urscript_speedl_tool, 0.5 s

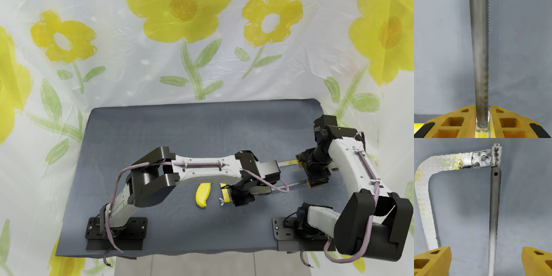R 317 789 307, -1 100 -1, 24 -1 -97, 57. L 88 836 245, 1 100 -1, 22 -1 -98, 9. Camera 872, -2 87 50, 100 2 0

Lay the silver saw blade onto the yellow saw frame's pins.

speedl(in_tool([0.000, 0.000, 0.000, 0.00, 0.00, 0.00]), a=5) # right
rq_move(103) # right
speedl(in_tool([-0.001, 0.004, 0.004, 0.00, -0.01, 0.00]), a=5) # left
rq_move(255) # left
